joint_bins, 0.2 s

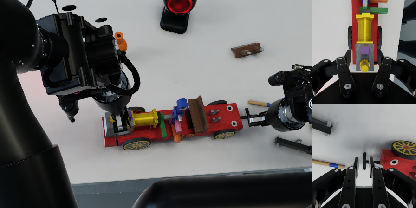R joints 82 -39 -31 105 -42 7 -38, 323 -238 62, 27 2 -96, -10 99 -1, 23. L joints -108 22 44 -97 -87 20 19, 318 119 132, 3 -26 -97, -100 -10 -1, 54. Camera 3 197 883, 41 -18 -89, -9 -98 16

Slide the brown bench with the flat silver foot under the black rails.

121 135 128 116 128 128 134 70 137 121 128 134 128 125 123 162
